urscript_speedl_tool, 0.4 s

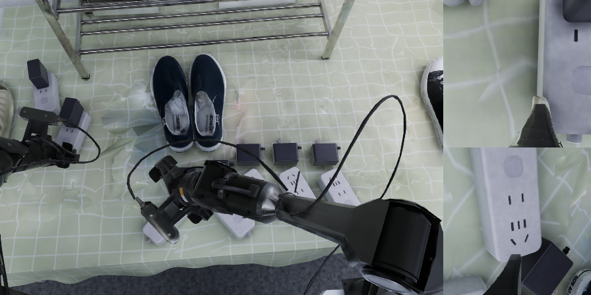R -100 743 221, -41 87 27, -63 -48 61, 83. L -373 819 340, 7 89 44, 98 2 -21, 51. Camera 854, 0 92 39, 100 0 0

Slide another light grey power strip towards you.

speedl(in_tool([0.015, -0.011, -0.004, -0.15, 0.15, 0.42]), a=5) # right
rq_move(44) # right
speedl(in_tool([-0.061, 0.096, -0.030, -0.03, 0.00, 0.07]), a=5) # left
rq_move(133) # left
